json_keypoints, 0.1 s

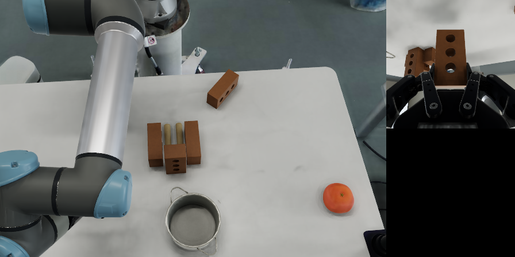R 643 177 119, -71 -1 -70, 0 -100 1, 53. Camera 842 485 973, -43 -17 -88, -40 92 2
{"arm": {"points": [728.4, 177.6, 203.1, 643.0, 213.3, 118.4, 643.3, 139.9, 118.9]}}

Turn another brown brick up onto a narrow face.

{"arm": {"points": [728.2, 177.7, 205.4, 643.1, 193.3, 120.5, 643.3, 160.1, 120.7]}}
